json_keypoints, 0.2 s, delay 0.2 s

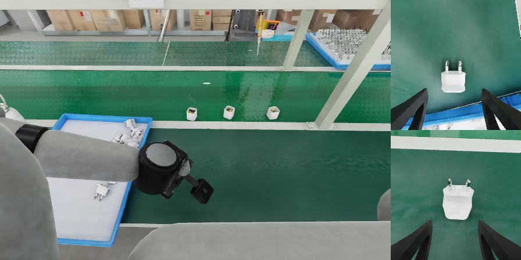R 385 -682 51, 81 0 -58, 1 -100 1, 50. L 322 138 60, 13 24 -96, -86 51 1, 58. Base. Camera 64 59 539, 69 0 -72, -1 -100 -1
{"right": {"points": [287.8, -682.5, 120.4, 385.0, -647.2, 50.2, 385.7, -717.1, 50.9]}, "left": {"points": [306.8, 109.7, 175.7, 288.7, 158.4, 60.6, 356.0, 118.1, 59.7]}, "base": [0.0, 0.0, 0.000]}

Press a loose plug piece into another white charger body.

{"right": {"points": [290.6, -642.8, 105.1, 369.4, -573.1, 37.2, 396.1, -638.8, 37.9]}, "left": {"points": [307.0, 109.7, 175.8, 288.8, 158.5, 60.8, 356.4, 118.1, 59.9]}, "base": [0.0, 0.0, -0.007]}
